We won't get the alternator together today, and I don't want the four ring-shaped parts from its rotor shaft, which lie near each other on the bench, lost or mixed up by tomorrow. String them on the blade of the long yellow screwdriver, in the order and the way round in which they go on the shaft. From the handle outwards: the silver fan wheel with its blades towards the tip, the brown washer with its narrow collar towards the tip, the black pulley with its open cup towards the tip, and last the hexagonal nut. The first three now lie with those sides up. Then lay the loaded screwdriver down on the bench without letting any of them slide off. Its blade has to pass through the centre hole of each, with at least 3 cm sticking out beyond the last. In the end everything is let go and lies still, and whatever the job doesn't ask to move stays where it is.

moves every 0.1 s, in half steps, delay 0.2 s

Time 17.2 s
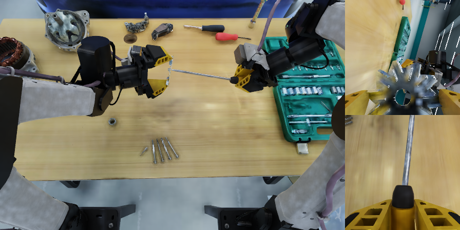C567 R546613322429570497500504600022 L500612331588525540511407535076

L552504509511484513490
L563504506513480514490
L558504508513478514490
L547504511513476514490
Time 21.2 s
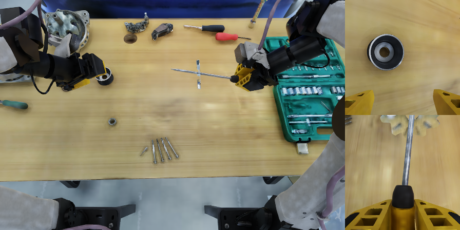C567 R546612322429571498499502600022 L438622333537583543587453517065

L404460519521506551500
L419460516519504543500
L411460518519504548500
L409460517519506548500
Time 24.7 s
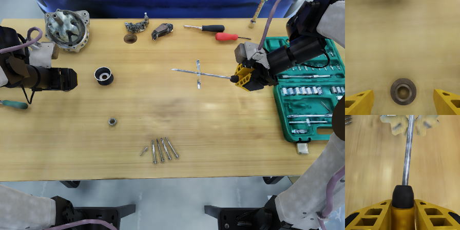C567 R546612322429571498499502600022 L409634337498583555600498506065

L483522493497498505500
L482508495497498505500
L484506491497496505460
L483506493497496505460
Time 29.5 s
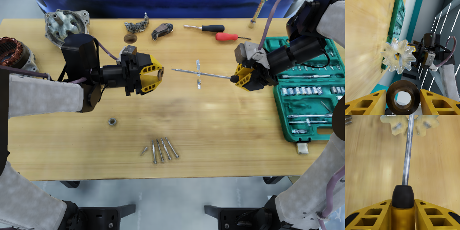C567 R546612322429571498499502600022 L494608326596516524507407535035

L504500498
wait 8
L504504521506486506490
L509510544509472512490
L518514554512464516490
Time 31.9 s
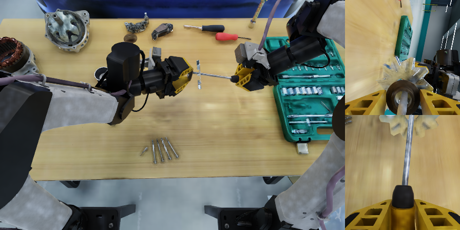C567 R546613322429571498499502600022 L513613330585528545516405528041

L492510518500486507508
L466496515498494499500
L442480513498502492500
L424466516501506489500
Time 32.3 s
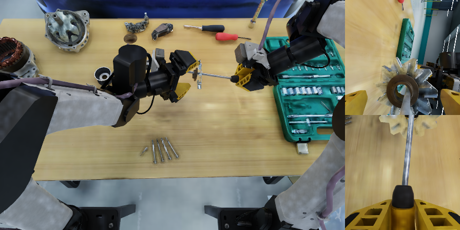C567 R546612322429571498499502600022 L515614331583530548517406528080

L413456519503510490500
L419444516508514491500
L446436510517514491500
L445434515524514507500
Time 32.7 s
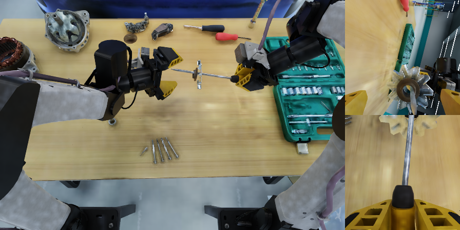C567 R546612322429571498499502600022 L503615333584530546514407535081

L435444518525512526500
L429466519529512537500
L438482520535512543500
L443486523539514548500
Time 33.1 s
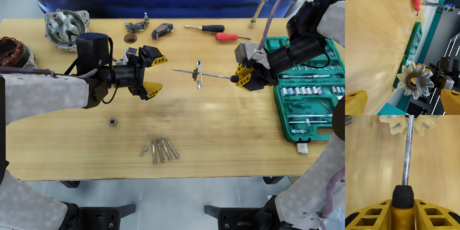C567 R546612322429571498499502600022 L493616332584539538521412543081

L437478533544510553500
L427468548549508556500
L423466550548506557500
L422468548545506558500
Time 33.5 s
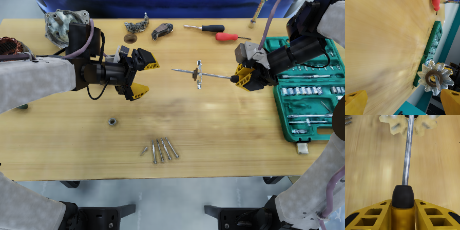C567 R546612322429571498499502600022 L484620331577555532543418538081

L420468547542506559500
L416468546540506560500
L414468545539506561500
L412470544536506562500
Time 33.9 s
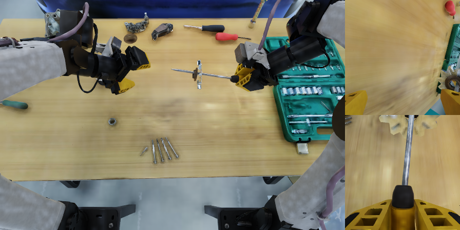C567 R546612322429571498499502600022 L473621334561571535566430526081

L412470542533504563500
L409470542531504562500
L407468541530504561500
L406468539529504563500
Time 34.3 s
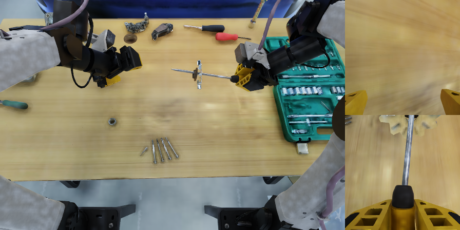C567 R546612322429571498499502600022 L463622337543581539584448517081

L407468537529502563500
L406468536526502563500
L404466535526502563500
L416474535524502555500
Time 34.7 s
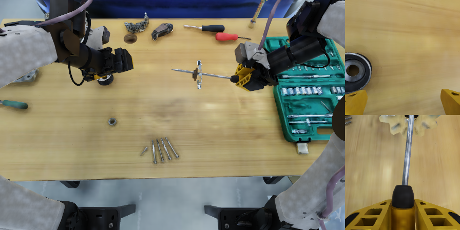C567 R546612322429571498499502600022 L453623340522587544595471510081

L428484530523500545500
L440494521517498535500
L447504509509498528500
L457506503506496522500
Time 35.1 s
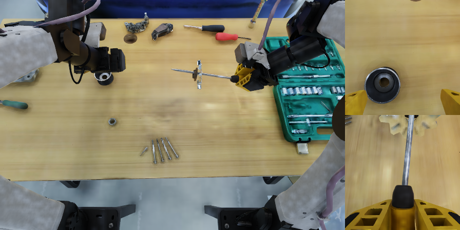C567 R546612322429571498499502600022 L446622345508585551599488505081

L463508504504496516500
L468512503503496511500
L471514502503496511500
L472518500501494510500
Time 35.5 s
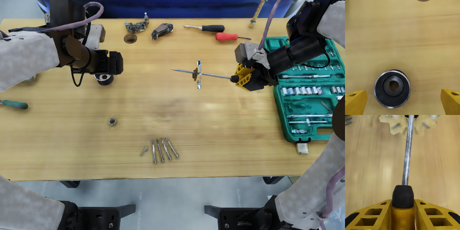C567 R546612322429571498499502600022 L443624345503584553600494504081

L472518500499494509500
L474514501499494509500
L476508502500494507500
L476504502502494508500
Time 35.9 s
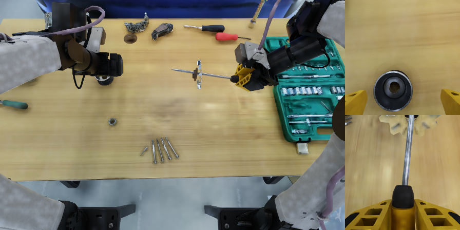C567 R546612322429571498499502600022 L443626345502584554600495504081

L476504502502494508500
L474502501500494507500
L477502500500496507500
L476502502500496507500
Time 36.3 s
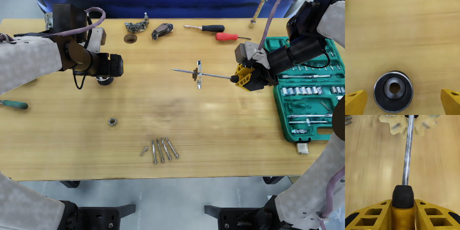C567 R546612322429571498499502600022 L443626345502584554600495504081

L476502502500496507500
L476502502500496507500
L476500502500494507500
L476502502500494507500
L478500501501496505500
L481500501501496505500
L483500502501496505500
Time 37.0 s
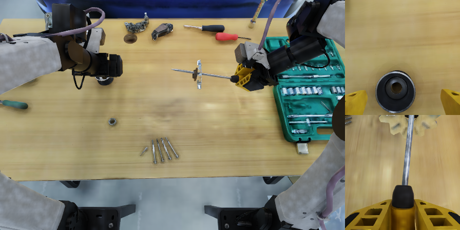C567 R546612322429571498499502600022 L442626345501584554600496504081

L484500500501496505500
L486500501501496505500
L484500500501496505500
L485500503501496505500
L485500503501498505500
L485500503
L485500503
L485500503501496505500
L485500503
L476516502500494507500
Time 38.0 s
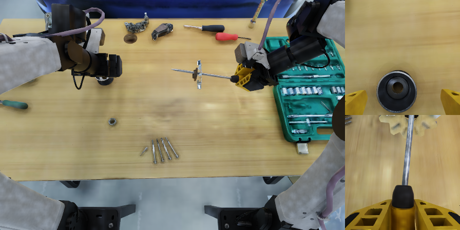C567 R546612322429571498499502600022 L442626345501584554600496504081

L467534502502492508500
L466552499499494509500
L472562493498494508500
L480550495499496506500
L484538496499496506500
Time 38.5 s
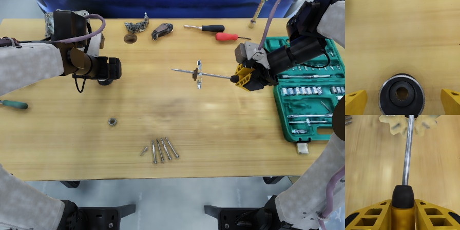C567 R546612322429571498499502600022 L440631346499583555600497506081

L484520500499496506500
L484508500501496505500
L486502501501496505460
L486500501501496505460
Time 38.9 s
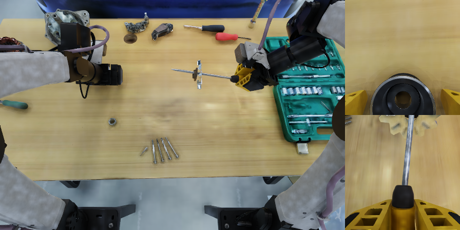C567 R546612322429571498499502600022 L439638345499584554600498506081

L486500501501496505480
L484500500501496505486
L486500501501496505486
L486500501501496505486
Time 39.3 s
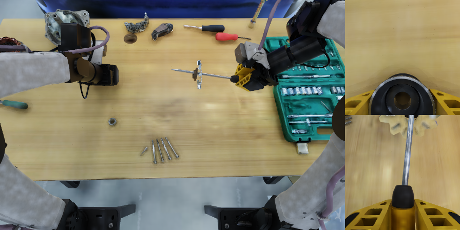C567 R546612322429571498499502600022 L439638346499584554600498506054

L492464498501498503490
L499426497500500500490
L507388500500500493490
L516356512509500484490
L513360537522500485490
L524374543527498474490
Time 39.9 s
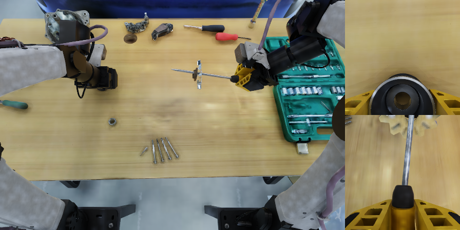C567 R546612322429571498499502600022 L440636338500591542600498506054

L532402528516498463490
L541418512508496454490
L548416513509496448490
L551410515510496446490
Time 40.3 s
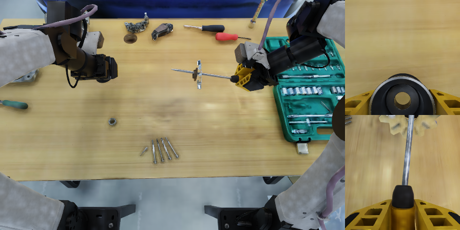C567 R546612322429571498499502600022 L444627339511590542599485506054

L554410515508498442490
L555410513508498442490
L557410514508498442490
L557412509506498441490
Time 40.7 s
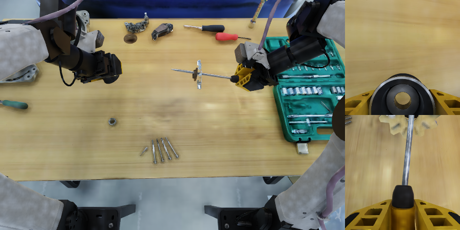C567 R546612322429571498499502600022 L452623337534586537591460511054

L556412507504498440490
L555414504503498439490
L556416502501500438490
L558418499501500438490
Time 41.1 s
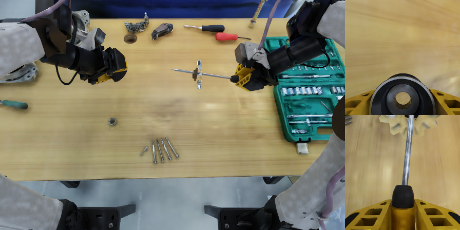C567 R546612322429571498499502600022 L460620336551578535580441515054

L558422496499500437490
L555430488495502437490
L558434480491502435490
L558432480491504435490
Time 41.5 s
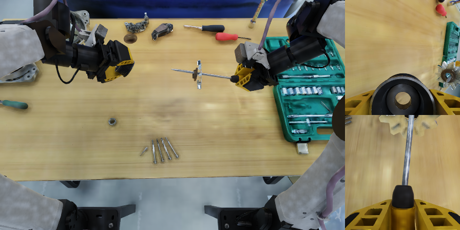C567 R546612322429571498499502600022 L468614336569564534562423518054

L559432474488504436490
L559428469487506435490
L561426466482508435490
L564426456477512436490
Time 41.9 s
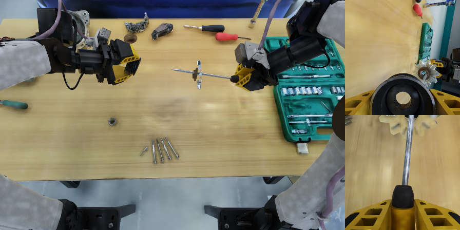C567 R546612322429571498499502600022 L476611336584541536536409520054

L564432449471514437490
L555460444464518454490
L543492444452518470490
L532514456460516486490
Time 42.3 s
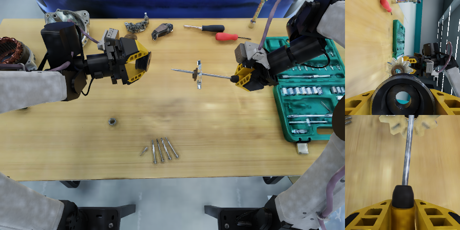C567 R546612322429571498499502600022 L485603334592517535512402515054

L525510468477514492490
L519498479490512494490
L515498481494510494490
L515496481498510496490
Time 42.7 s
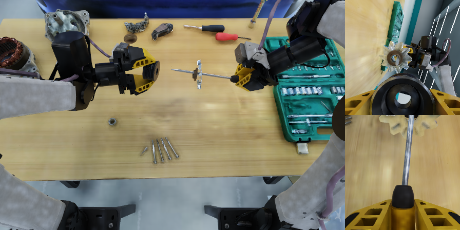C567 R546612322429571498499502600022 L490606327595516527506406534054

L515498481498510496490
L517498482499512497490
L515502481499510497490
L514498483500510496490
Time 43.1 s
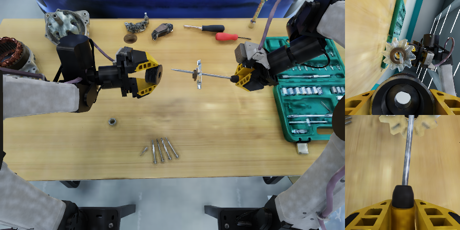C567 R546612322429571498499502600022 L492608326596516525506407537054

L511494485502510497490
L509488489502508497490
L506484490504508498490
L508484491504508498490
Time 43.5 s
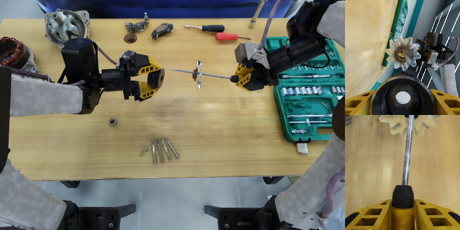C567 R546612322429571498499502600022 L493610324596516523506408539054

L508484491505508496490
L507482492506508497490
L507482492506508497490
L505484491506506497490
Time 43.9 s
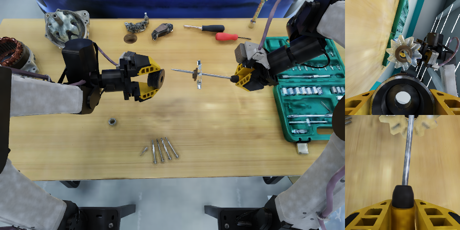C567 R546612322429571498499502600022 L493610324596516523506408540054

L507482492506506497490
L507484492505506496490
L505484491504506498490
L505486491504506498490
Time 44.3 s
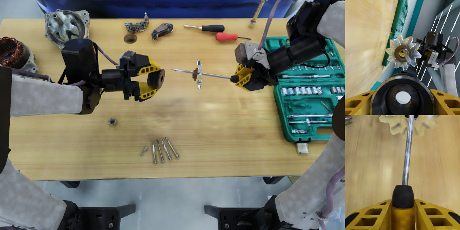C567 R546612322429571498499502600022 L493610324596516523506408539054

L506486490504508498490
L507484492505508499490
L507484492505508499490
L506480494508506498490
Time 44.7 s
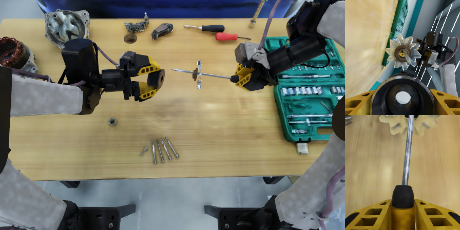C567 R546612322429571498499502600022 L493611324596516523506409540054

L506476494511506497490
L506478494509506496490
L506478494509506496490
L507482492506506497490
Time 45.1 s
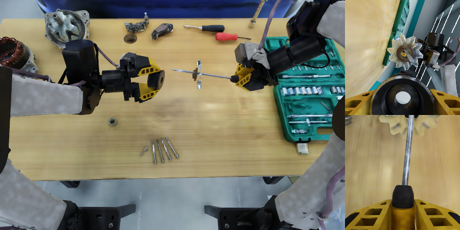C567 R546612322429571498499502600022 L493611324596517523506409541054

L507484492504506498490
L507484492504506498490
L512484516514494503490
L515486538522480510490
L525486553527470513490
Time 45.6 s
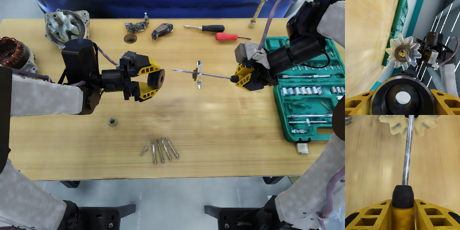C567 R546612322429571498499502600022 L493610324596516523506408539054

L530486561531462515490
L529488546523470513490
L524492530514480508490
L522490517510486506490
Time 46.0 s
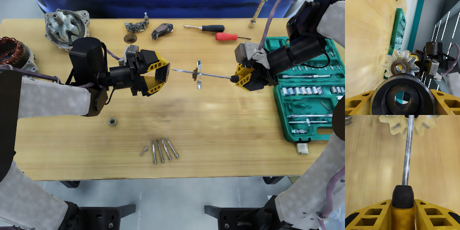C567 R546613322429571498499502600022 L497610330592519536508405530054

L530488508511492504490
L546488503513492505490
L558488503514490508490
L571490501515484511490
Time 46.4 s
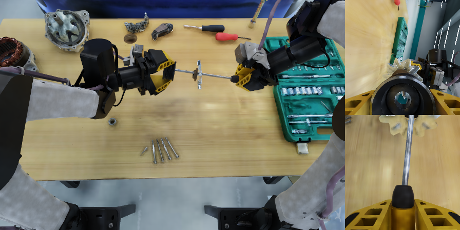C567 R546613322429571498500502600022 L501611332588522541510405528054

L574490503517480510490
L564486504519478511490
L553486507518476508490
L532488509514480508540
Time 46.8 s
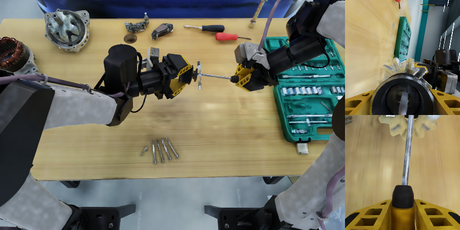C567 R546613322430571498499502600022 L514613330584526548515404525054

L517490510510484506540
L505498512505484507525
R496496500 L498508512501482510500
R496496500 L474488513501492503500
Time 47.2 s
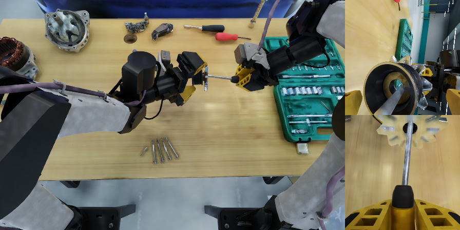C567 R546613322431572498499502600022 L519614330580527553517404523093

R496496500 L452460512504504493500
R496496500 L430454510502512485500
R496496500 L415452507499516481500
R496496500 L420458498497522482500
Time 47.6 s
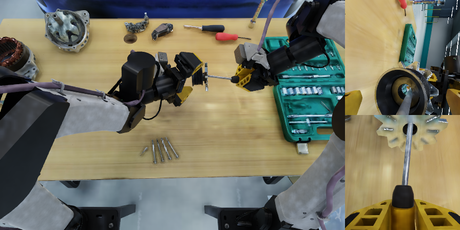C567 R546613322431572498499502600022 L513615332578530554517405527093

R496496500 L427452491503528490500
R496496500 L428444489513532498500
R498496499 L439430493525532501500
R498498499 L459448488529528510500
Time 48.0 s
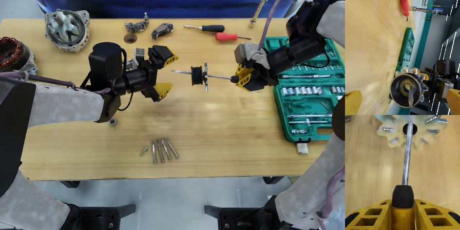C567 R546613323430571498499502600022 L498616332583532546515408536093

L473482475526524519500
L482498476522520522500
L474486485533518526500
L466466492544520532500
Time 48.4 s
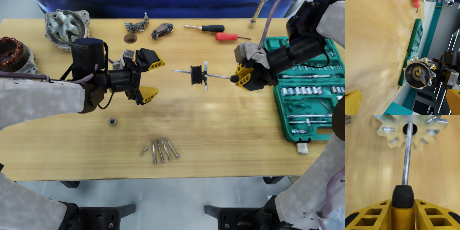C567 R546613323429571498500502600022 L492618328585537537524410536093

L461452496554524535500
L459448504562524537500
L458456506562524540460
L455466502559524543460
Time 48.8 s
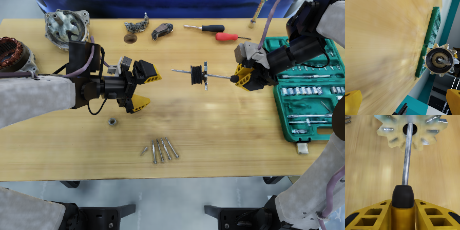C567 R546613323429571498500502600022 L487621321582549529541414530093

L454468504556524543478
L451468504555524545500
L450470506553524544500
L450470503552524546500
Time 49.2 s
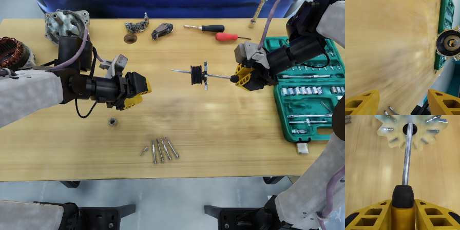C567 R546613323429571498500502600022 L481621317576559527559420510052

L448472502549524547500
L447474500547524547500
L447476500545524546500
L445478499543524545500
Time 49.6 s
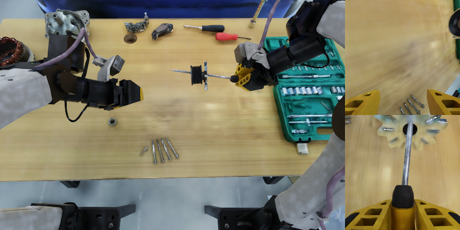C567 R546613323429571498500502600022 L474620314566569528574433490051

L446482494540524546500
L445486487538522547500
L444492482535522548500
L442498476532522548500
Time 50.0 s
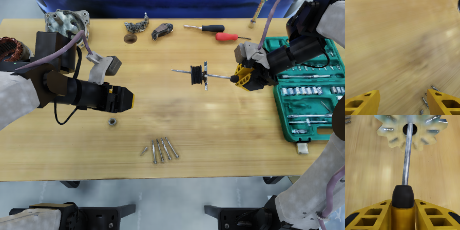C567 R546613323429571498500502600022 L467618312555576533583453470051

L442500476529522549500
L443500474528520548500
L451512481525516542500
L459520488520512534500
